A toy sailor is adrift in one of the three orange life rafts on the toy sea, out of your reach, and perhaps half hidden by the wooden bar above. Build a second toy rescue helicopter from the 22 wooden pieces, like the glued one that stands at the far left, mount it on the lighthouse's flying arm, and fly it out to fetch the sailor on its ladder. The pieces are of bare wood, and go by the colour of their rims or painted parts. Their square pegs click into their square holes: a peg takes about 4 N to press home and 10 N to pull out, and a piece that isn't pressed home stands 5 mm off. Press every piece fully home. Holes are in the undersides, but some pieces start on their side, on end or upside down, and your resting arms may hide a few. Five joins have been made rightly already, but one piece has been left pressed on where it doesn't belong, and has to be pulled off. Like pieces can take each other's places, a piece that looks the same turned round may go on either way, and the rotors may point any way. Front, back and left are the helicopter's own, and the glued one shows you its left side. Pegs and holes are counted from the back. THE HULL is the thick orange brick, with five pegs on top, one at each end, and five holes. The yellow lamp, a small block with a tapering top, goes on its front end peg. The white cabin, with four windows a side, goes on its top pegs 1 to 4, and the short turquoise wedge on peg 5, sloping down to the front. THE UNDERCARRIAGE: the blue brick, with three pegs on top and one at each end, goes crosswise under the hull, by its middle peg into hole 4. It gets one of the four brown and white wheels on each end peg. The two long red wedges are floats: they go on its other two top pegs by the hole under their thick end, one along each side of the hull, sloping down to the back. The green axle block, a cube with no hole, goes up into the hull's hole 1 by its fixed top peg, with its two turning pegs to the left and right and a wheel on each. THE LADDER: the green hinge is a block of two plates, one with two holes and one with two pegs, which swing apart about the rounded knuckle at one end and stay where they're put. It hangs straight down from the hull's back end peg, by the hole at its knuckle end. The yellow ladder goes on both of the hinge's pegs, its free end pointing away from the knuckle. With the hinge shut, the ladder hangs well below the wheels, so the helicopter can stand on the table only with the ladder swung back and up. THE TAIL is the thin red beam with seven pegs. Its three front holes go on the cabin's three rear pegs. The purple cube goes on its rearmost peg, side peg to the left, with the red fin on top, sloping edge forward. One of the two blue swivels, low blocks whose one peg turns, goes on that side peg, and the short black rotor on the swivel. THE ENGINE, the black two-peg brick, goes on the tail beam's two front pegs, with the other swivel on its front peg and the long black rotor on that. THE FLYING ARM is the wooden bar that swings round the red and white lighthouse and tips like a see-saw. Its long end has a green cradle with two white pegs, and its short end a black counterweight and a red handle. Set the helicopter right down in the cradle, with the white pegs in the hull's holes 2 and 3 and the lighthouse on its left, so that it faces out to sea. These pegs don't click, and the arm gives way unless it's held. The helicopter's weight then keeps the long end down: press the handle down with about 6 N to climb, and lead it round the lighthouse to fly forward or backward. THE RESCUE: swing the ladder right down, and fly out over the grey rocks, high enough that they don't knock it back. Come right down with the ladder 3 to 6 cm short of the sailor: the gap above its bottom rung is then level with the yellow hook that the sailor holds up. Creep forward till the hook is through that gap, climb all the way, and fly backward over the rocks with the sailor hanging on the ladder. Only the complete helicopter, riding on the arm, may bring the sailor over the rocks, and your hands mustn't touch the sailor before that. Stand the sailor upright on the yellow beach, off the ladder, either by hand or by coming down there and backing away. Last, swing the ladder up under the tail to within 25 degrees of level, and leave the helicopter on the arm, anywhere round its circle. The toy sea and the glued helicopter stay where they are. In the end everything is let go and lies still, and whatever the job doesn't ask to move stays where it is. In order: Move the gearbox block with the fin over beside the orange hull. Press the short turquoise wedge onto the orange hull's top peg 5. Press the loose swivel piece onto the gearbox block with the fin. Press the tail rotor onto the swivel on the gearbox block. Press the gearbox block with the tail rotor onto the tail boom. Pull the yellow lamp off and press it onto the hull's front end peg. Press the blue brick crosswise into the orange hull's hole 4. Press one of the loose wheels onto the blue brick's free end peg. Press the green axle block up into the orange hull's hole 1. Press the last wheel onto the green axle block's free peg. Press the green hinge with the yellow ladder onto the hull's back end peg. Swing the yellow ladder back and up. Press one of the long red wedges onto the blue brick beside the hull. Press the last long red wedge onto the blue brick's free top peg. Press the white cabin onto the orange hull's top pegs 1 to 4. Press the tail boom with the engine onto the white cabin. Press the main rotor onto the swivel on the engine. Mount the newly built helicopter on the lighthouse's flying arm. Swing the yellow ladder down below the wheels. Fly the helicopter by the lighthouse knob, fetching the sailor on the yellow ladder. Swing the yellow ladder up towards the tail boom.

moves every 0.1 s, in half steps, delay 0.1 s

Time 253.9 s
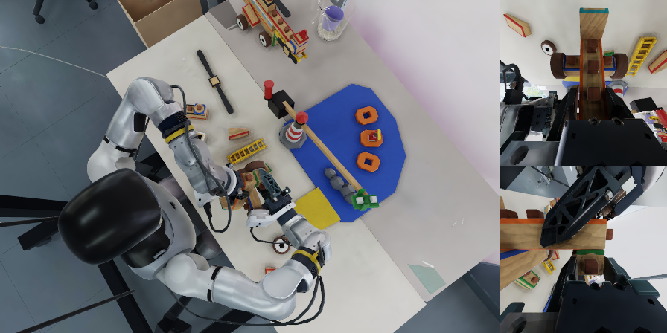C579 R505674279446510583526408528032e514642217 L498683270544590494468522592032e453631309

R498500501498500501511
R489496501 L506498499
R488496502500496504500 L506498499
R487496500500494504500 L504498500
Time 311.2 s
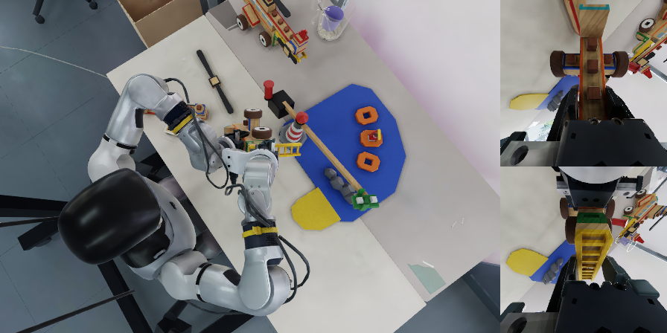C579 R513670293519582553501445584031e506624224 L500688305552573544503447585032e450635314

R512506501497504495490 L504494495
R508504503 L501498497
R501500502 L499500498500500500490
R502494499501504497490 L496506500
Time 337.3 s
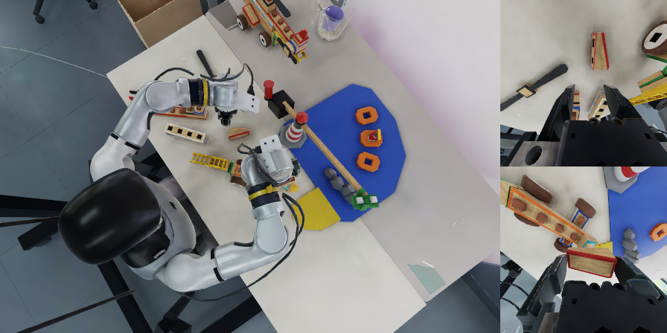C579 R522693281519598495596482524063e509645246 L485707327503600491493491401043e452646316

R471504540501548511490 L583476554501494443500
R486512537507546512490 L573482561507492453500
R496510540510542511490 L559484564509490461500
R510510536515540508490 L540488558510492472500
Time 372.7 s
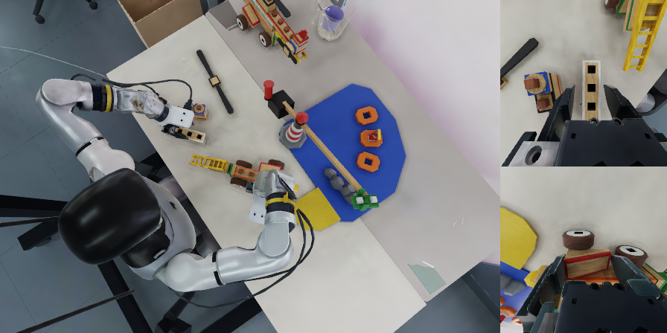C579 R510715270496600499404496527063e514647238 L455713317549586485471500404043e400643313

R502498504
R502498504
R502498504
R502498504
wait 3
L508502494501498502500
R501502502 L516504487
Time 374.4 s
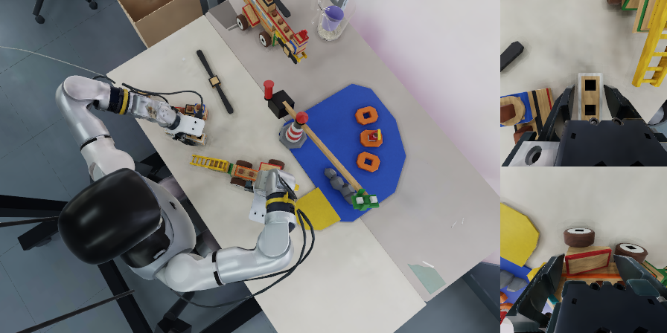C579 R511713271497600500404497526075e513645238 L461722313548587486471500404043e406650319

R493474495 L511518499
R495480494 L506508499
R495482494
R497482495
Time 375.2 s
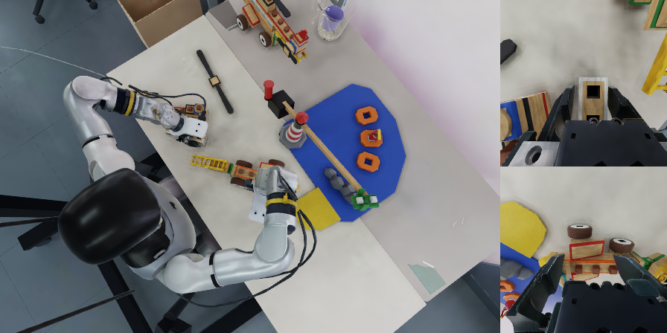C579 R511705271497600500403497526075e512641237 L463724313548587486472501404043e408652320

R498492496
R498498496
R497502495
R497502495
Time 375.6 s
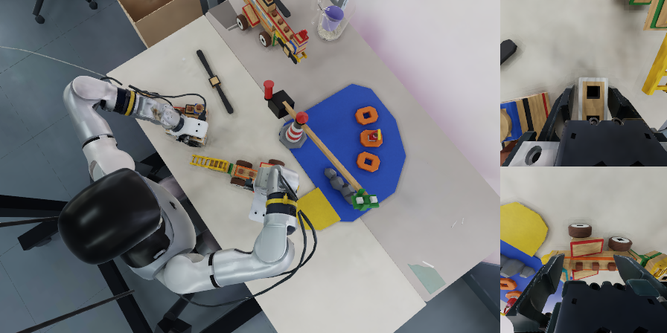C579 R511704271497600500404497526075e512640237 L463724313548587486471501404043e408652320

R497502495
R498502496
hold
hold
hold
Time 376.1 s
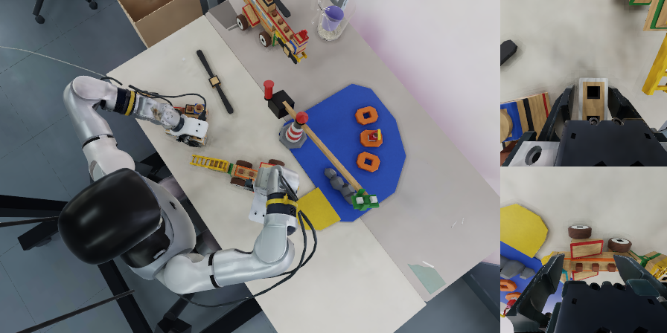C579 R511704271496600500404496527075e512639238 L463724313548587486471501404043e408652320

hold
R498478501496506502500 L500500500499500503460
R495458503491510505500 L500500500499500503460
R491458500489518508500 L500502500499500503469
R487472498486524512500 L498500501500500500469
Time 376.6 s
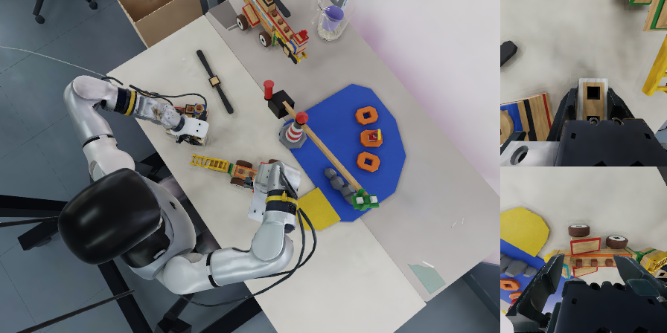C579 R510699272494600496405495531075e510637240 L463724313548587486471501404032e408652320

R486484499485528515471 L498500501500500500469
R486486503488528515471
R488488504488530515483 L502472504
R490488503489530513500 L506446508
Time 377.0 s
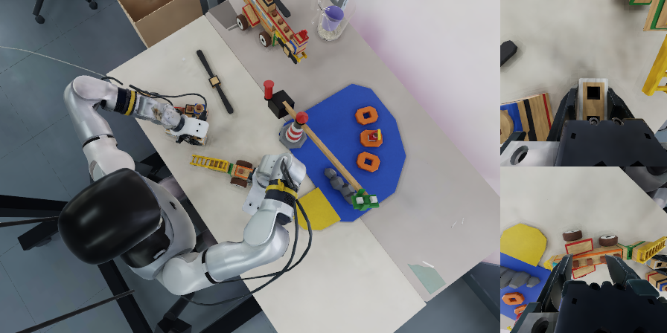C579 R507696272484598490412490546047e507634245 L463723314547587487471501404032e407650319

R488484499486536516500 L511418494492500493490
R487482498483544520500 L510410477481500485490
R480480497482556525500 L515416460468498469490
R479478500483564527500 L527424445458496454490
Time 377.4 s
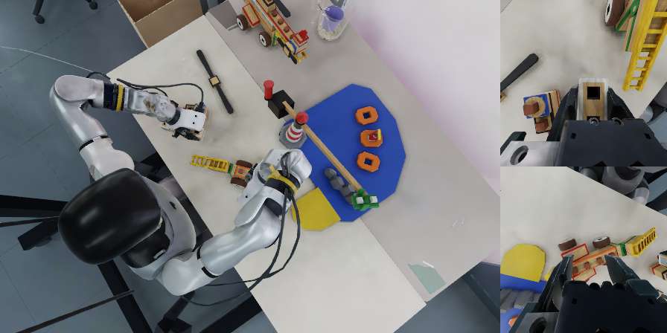C579 R503694272471594484425488566047e505634249 L464709312553582481473495404032e403645316

R472476503484572533500 L539426437451494445490
R468480503477568534500 L539426437447494442490
R473482501476568535500 L543428439449492441490
R475486500472566537500 L543430441449490441490
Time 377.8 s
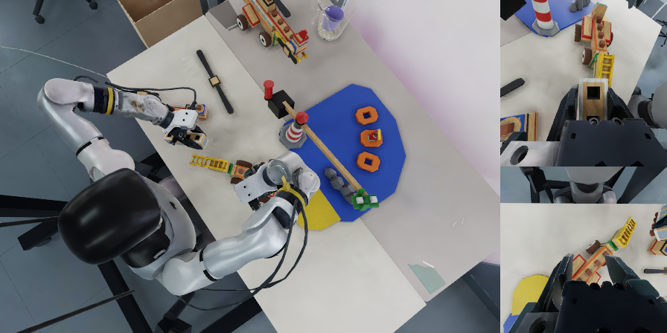C579 R499690272448585491461486591047e508635244 L470698301576553463472475407032e401645315

R478488500470564538500 L546432437447488442490
R482488500469560539500 L545436440447486442490
R486488499467558540500e521518462 L545442444449486446490
R488488499466558543500e520520460 L545446449455488449490
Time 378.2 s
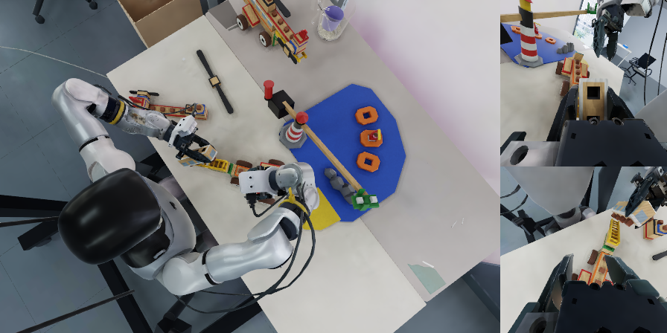C579 R496688272428569501500499600047e510636240 L479689289590511457466455417032e405655318

R489486501464554544500 L538456457464490458490e529596503
R486484503464550544500 L532466467471490463490e523590492
R490488498464548544500 L527468474479492468490
R493488495464548544500e512516462 L525466478484492470490
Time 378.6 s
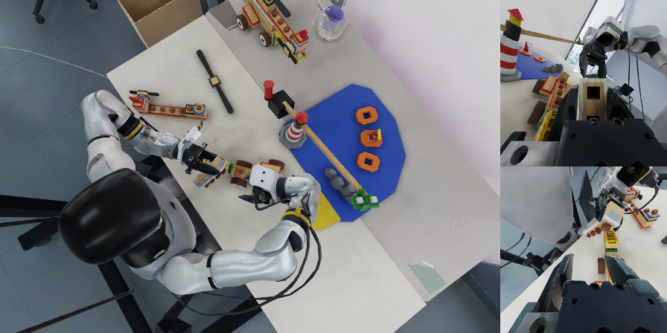C579 R494686272415550514528523593047e513639234 L485683282591482464460446426032e410670318

R495494494467548540500e511516456 L515476481486494478490
R492492497470544534500 L510478481488496481490
R480498504476534526500 L505484488493498488490
R472504508478532523500 L501488493498500492490
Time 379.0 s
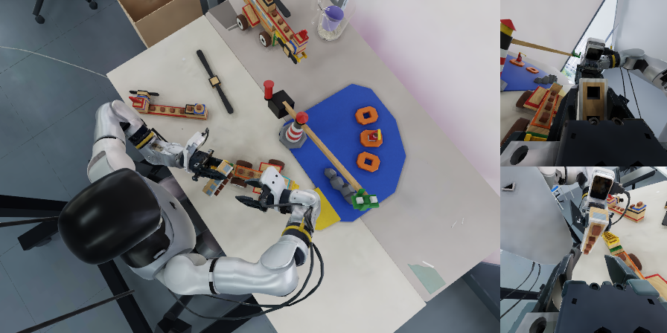C579 R493686271411535530544546577047e514641227 L488681279590471469457444429032e414678316

R463510511487520514500e503510476 L496492497
R456512514493510508500e504514482 L495492496
R466510509 L495492496
R480502506 L497492495
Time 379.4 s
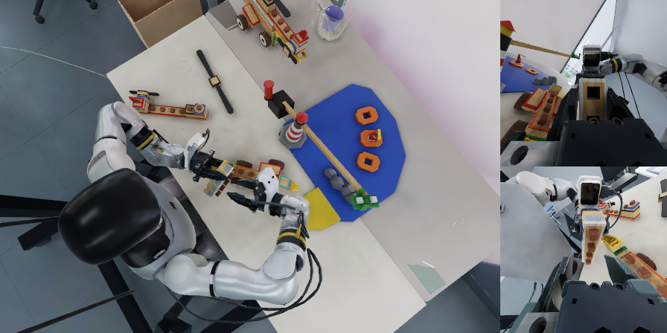C579 R487687273413531538549554568047e515642224 L488681279590470469457444429032e414679316

R492500502 L498494496
R496502500 L498494496
R495502498 L498496496
R495500498 L499496498
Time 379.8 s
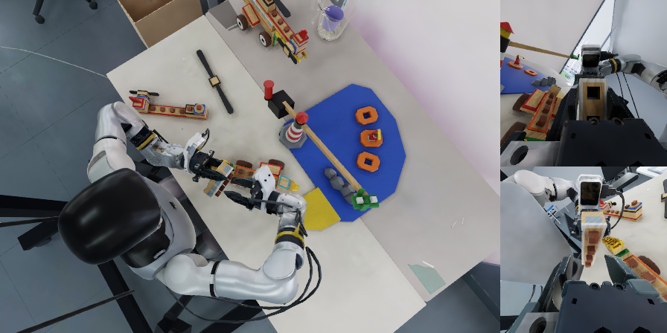C579 R487688273413531537549554569047e515643225 L488680278590469468456445429032e414679316

hold
hold
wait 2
R496508502498498496500
R493514504497496495500
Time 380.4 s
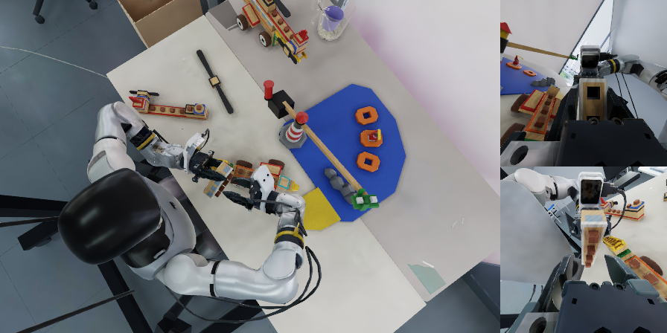C579 R486688273412532536548554569047e515643225 L488680278590469468456445429032e414679316

R481516508498496496500
R472516510
R475510509e504514498
R478508509e503514496
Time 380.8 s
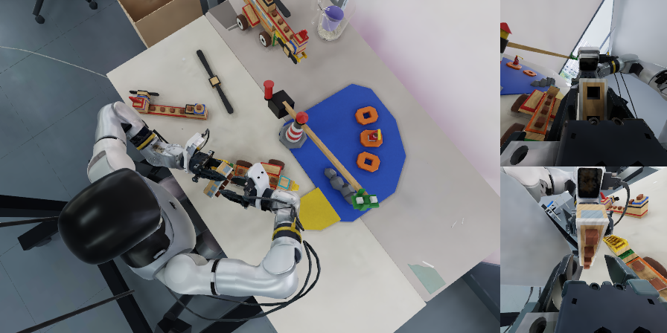C579 R482691274412533534548554569047e515644227 L488680278590469468456445429032e414679316

R480506508
R478504509
R480504506
R483506507
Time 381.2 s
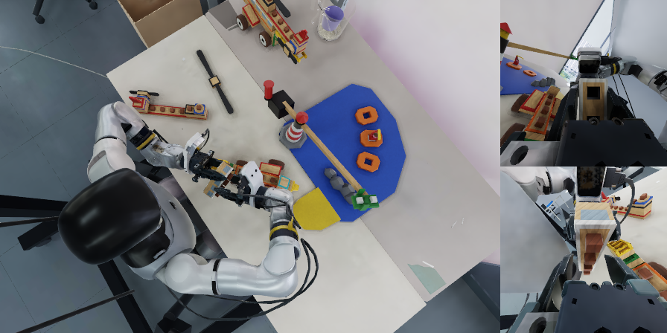C579 R479692276413534535548553569047e515645227 L488680278590469468456445429032e414679316

R485506506
R485504506
R485504506
R488502504
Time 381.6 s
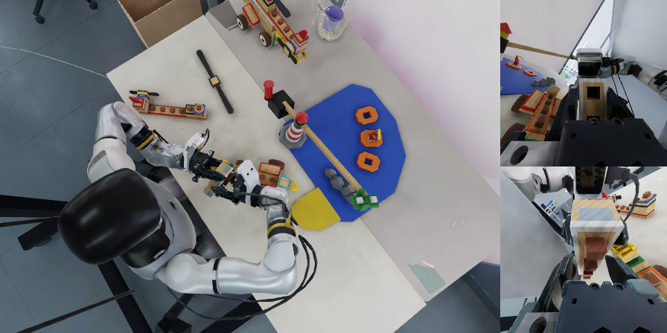C579 R477693277413534534548554569047e515646228 L488680278590469468456445429032e414679316

R492500502e502508495
Re503508492
hold
hold
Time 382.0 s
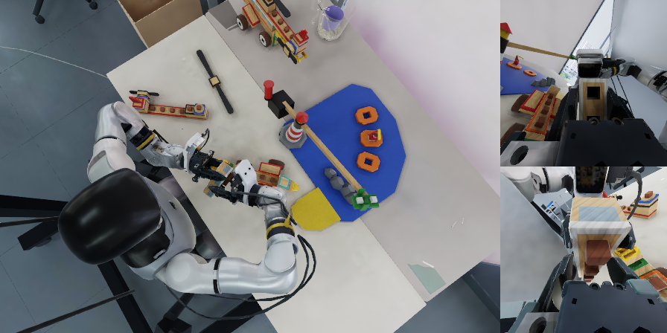C579 R476693277412534534548554569047e516647228 L488680278590469468456445429032e414679316

hold
hold
R500500500500500500460
R500500500500500500460
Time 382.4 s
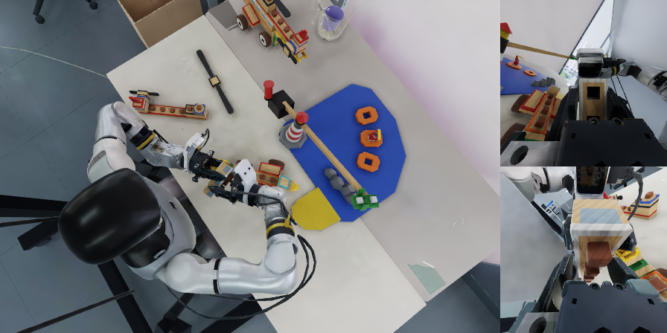C579 R476693277412534534548554569033e516647227 L488680278590469468456445429032e414679316

R500500500500500500467
R500500500500500500469
R500500500500500500469
R500500500500500500469
